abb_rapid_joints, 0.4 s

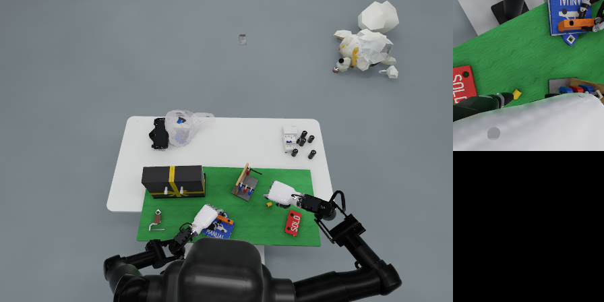R joints 63 -74 13 103 -114 3 30, 353 -215 241, -17 30 -94, 46 87 19, 39, tips -56 110 187, -62 171 204, -63 120 151, -83 124 141, -103 129 132. L joints -16 18 -15 -88 132 30 20, 306 4 93, 5 -77 -64, 82 -34 46, 19, tips 36 116 187, 39 173 198, 43 126 147, 64 131 139, 85 135 132. Camera 34 -18 1286, 47 1 -88, 4 -100 1
T_ROB_R: MoveAbsJ [63.4,-74.1,12.6,102.8,-114.3,2.8,30.4], vmax, fine, tool0;
T_ROB_R: g_MoveTo 38.6;
T_ROB_R: Set_thumb [-56.2,109.5,186.6];
T_ROB_R: Set_index [-62.3,171.3,203.7];
T_ROB_R: Set_middle [-63.1,119.7,150.6];
T_ROB_R: Set_ring [-83.2,124.5,140.8];
T_ROB_R: Set_little [-103.4,129.3,131.8];
T_ROB_L: MoveAbsJ [-16.2,17.9,-15.3,-88.0,132.4,29.9,19.7], vmax, fine, tool0;
T_ROB_L: g_MoveTo 19.2;
T_ROB_L: Set_thumb [36.0,116.3,187.5];
T_ROB_L: Set_index [38.6,173.3,197.9];
T_ROB_L: Set_middle [43.0,126.4,146.6];
T_ROB_L: Set_ring [64.4,131.3,139.4];
T_ROB_L: Set_little [85.4,134.8,132.2];

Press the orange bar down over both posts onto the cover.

T_ROB_R: g_MoveTo 43.4;
T_ROB_R: Set_thumb [-56.2,109.6,186.5];
T_ROB_R: Set_index [-62.4,170.7,203.7];
T_ROB_L: MoveAbsJ [-15.6,16.4,-15.2,-84.4,132.4,31.8,17.9], vmax, fine, tool0;
T_ROB_L: g_MoveTo 0.0;
T_ROB_L: Set_thumb [36.0,116.2,187.5];
T_ROB_L: Set_middle [42.9,126.4,146.4];
